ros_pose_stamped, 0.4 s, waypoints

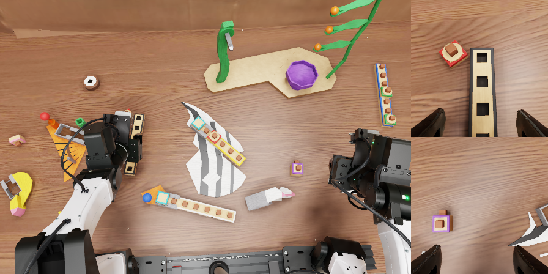R 212 -295 175, 48 -9 -87, -18 -98 0, 57. L 354 245 82, 69 -11 -72, -16 -99 -1, 57. Camera 44 46 888, 34 -2 -94, -6 -100 0
right_pose: {position: {x: 0.2123, y: -0.2952, z: 0.1746}, orientation: {x: 0.963, y: -0.088, z: 0.253, w: 0.023}}
right_gripper: {position: 0.0571}
left_pose: {position: {x: 0.3540, y: 0.2453, z: 0.0820}, orientation: {x: 0.923, y: -0.077, z: 0.375, w: 0.028}}
left_gripper: {position: 0.0573}

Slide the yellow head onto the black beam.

right_pose: {position: {x: 0.2122, y: -0.2950, z: 0.1746}, orientation: {x: 0.963, y: -0.089, z: 0.253, w: 0.023}}
left_pose: {position: {x: 0.3532, y: 0.2452, z: 0.0652}, orientation: {x: 0.925, y: -0.065, z: 0.374, w: 0.030}}
left_gripper: {position: 0.0571}
